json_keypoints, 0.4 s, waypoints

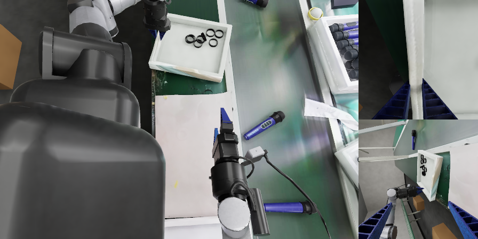R 291 170 259, 8 93 -37, -3 -37 -93, 103. L 70 649 39, 0 1 -100, 97 -22 0, 21. Camera 163 0 874, 0 27 -96, 100 -1 0
{"right": {"points": [281.1, 58.4, 303.2, 292.9, 192.0, 316.3, 289.2, 147.2, 202.2]}, "left": {"points": [69.4, 648.1, 159.2, 89.5, 644.2, 39.2, 49.6, 653.4, 39.2]}}

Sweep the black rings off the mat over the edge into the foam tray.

{"right": {"points": [281.4, 58.2, 303.1, 293.1, 191.9, 316.6, 289.4, 146.9, 201.8]}, "left": {"points": [69.2, 648.2, 157.2, 86.3, 645.0, 37.3, 52.8, 652.6, 37.2]}}
